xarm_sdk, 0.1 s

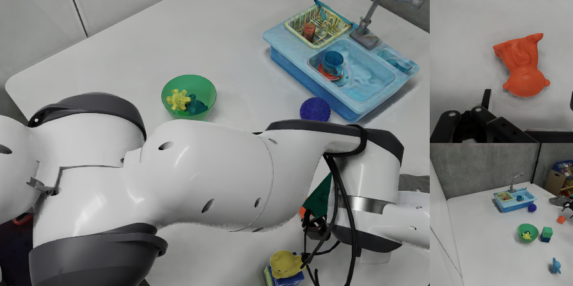R 641 -315 55, 9 50 -86, 99 4 13, 88. Camera 251 -391 826, 37 40 -84, 74 -68 0
arm.set_servo_cartesian([640.8, -314.7, 55.2, 171.7, -29.2, 96.2])
arm.set_gripper_position(848)

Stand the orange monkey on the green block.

arm.set_servo_cartesian([649.3, -302.1, 33.7, 171.9, -28.3, 96.1])
arm.set_gripper_position(846)
